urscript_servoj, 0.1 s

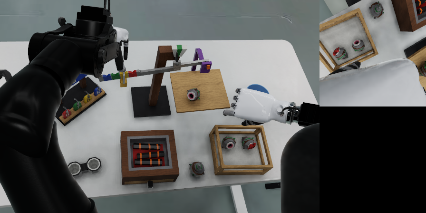R joints 79 -55 -9 95 -125 -11 14, 408 -143 113, -2 24 -97, 40 89 21, 52, tips -45 114 187, -44 183 202, -49 123 148, -68 130 137, -88 137 128. L joints -122 27 50 -68 26 -23 4, 507 175 229, -19 -44 -88, 98 -11 -16, 38, tips 36 108 189, 39 182 200, 43 125 148, 65 130 140, 85 134 133. Camera 21 201 850, 50 -15 -86, -7 -99 13
servoj([1.3774, -0.9516, -0.1561, 1.6646, -2.1870, -0.1846, 0.2414]) # right
rq_move(114) # right
set_thumb([-0.045, 0.114, 0.187]) # right
set_index([-0.044, 0.183, 0.202]) # right
set_middle([-0.049, 0.123, 0.148]) # right
set_ring([-0.068, 0.130, 0.137]) # right
set_little([-0.088, 0.137, 0.128]) # right
servoj([-2.1373, 0.4629, 0.8784, -1.1883, 0.4463, -0.3960, 0.0686]) # left
rq_move(153) # left
set_thumb([0.036, 0.108, 0.189]) # left
set_index([0.039, 0.182, 0.200]) # left
set_middle([0.043, 0.125, 0.148]) # left
set_ring([0.065, 0.130, 0.140]) # left
set_little([0.085, 0.134, 0.133]) # left

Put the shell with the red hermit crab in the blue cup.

servoj([1.4671, -0.9267, -0.2058, 1.6159, -2.3680, -0.1853, 0.4303]) # right
rq_move(102) # right
set_thumb([-0.045, 0.115, 0.187]) # right
set_index([-0.044, 0.182, 0.202]) # right
rq_move(142) # left
set_thumb([0.036, 0.109, 0.189]) # left
set_index([0.039, 0.181, 0.200]) # left
